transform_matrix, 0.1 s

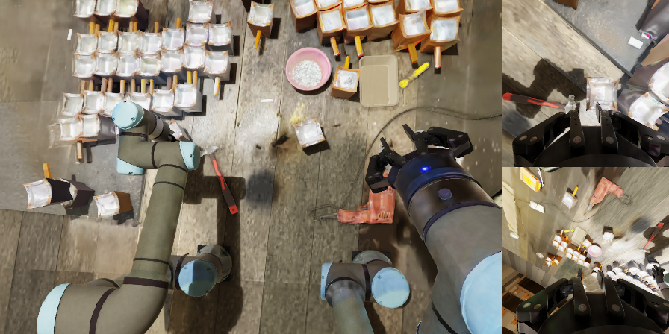R 378 -172 689, 57 0 -82, -43 85 -31, 35. L 487 421 170, 0 0 -100, 83 55 0, 35. Camera 294 0 1180, 8 13 -99, 1 -99 -13
right matrix: -0.695 -0.434 0.574 0.378 -0.531 0.848 -0.001 -0.172 -0.486 -0.305 -0.819 0.689; gripper: 0.035
left matrix: -0.554 0.833 -0.001 0.487 0.833 0.554 0.000 0.421 0.000 -0.001 -1.000 0.170; gripper: 0.035

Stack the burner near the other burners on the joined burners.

right matrix: -0.695 -0.433 0.574 0.378 -0.530 0.848 -0.002 -0.172 -0.486 -0.305 -0.819 0.689
left matrix: -0.554 0.832 0.001 0.486 0.832 0.554 0.000 0.424 -0.001 0.001 -1.000 0.167
